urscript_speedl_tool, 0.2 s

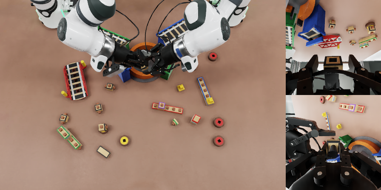R -12 786 411, 70 71 1, -71 70 1, 31. L 1 793 407, -71 70 -1, 0 -1 -100, 58. Camera 1059, -1 94 33, 100 1 0

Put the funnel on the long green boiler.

speedl(in_tool([0.030, 0.036, -0.012, -0.07, 0.00, -0.10]), a=5) # right
rq_move(255) # right
speedl(in_tool([0.021, 0.019, -0.133, 0.03, 0.14, 0.43]), a=5) # left
rq_move(87) # left
